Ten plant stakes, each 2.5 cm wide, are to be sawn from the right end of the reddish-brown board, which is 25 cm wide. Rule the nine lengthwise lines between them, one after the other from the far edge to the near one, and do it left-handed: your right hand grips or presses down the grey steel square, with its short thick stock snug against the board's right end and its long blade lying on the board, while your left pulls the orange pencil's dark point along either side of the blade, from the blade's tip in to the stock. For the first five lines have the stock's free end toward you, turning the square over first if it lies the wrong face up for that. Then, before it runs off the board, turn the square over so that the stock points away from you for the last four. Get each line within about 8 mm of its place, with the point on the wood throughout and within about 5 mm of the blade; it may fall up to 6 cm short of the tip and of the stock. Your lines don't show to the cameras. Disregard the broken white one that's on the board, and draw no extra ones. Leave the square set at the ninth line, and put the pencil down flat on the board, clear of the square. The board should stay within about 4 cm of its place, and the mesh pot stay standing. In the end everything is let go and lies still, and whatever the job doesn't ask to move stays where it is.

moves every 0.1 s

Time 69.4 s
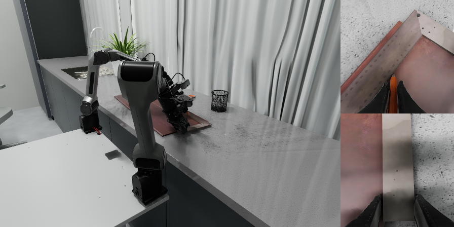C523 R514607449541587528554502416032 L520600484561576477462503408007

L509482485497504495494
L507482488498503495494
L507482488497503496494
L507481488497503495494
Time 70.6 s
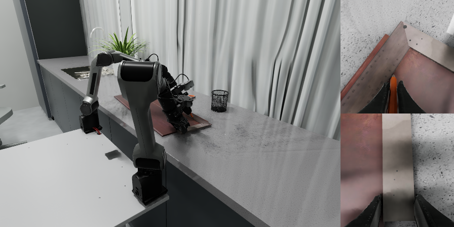C523 R514607449541587528554502416032 L524600479561575472456503410007

L505470498497499493494
L505470498497499493494
L505470498497499493494
L504474499497499494494
L502480499497499496494
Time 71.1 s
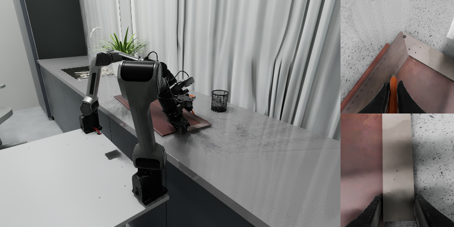C523 R514607449541587528554502416032 L525595478564572472456504410007

L501488500498500497494
L500495501
hold
L500501502
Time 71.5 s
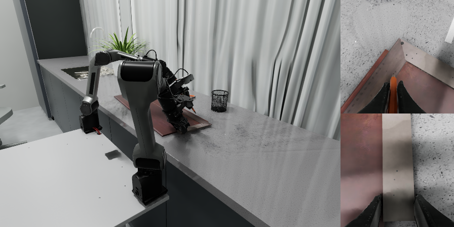C523 R514607449541587528554502416032 L525592477565570470456503410007

L500502502
L500502502
L500502501
L500502501
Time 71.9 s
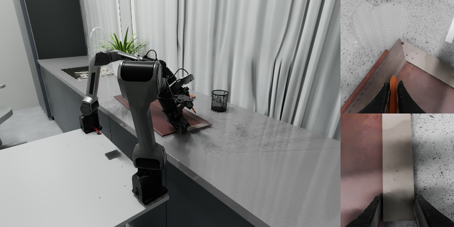C523 R514607449541587528554502416032 L525592477565570470455503411007

hold
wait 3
R501499499 L488502514500494503494
R502498498501501500490 L477503528500489505494
R502498498 L461504548500481507494
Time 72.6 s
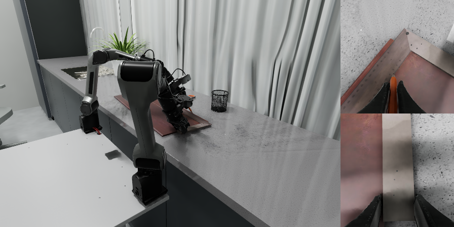C523 R514607449541587528554502416032 L520593483564572475462501408007

R502498497 L451503563500476509494
R497498494501501501490 L445504571500473510494
R492498491500501502490 L442507572500472511494
R487499489 L440510572501473512494
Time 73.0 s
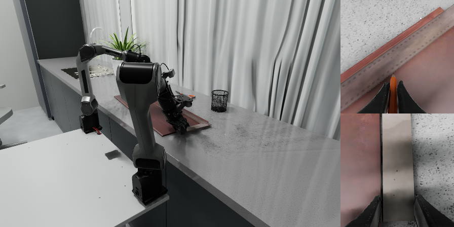C523 R512606447540587528554502416032 L503592506564577493491499400007

R485499488499500502490 L439512572501473513494
R489499492 L441515571501473514494
R495499496 L442517570500474514494
R499502498 L452523562500477513494
